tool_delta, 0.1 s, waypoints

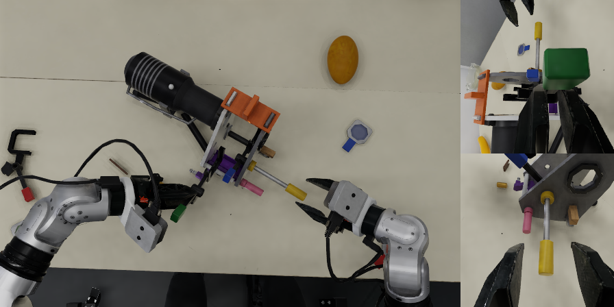R 131 696 108, -76 47 44, 46 -7 88, 37. L -66 651 97, 86 49 11, -35 73 -59, 8. Camera 840, 0 97 25, 100 0 0

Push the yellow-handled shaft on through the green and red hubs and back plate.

R490503498499498506501 L500500500500499500492
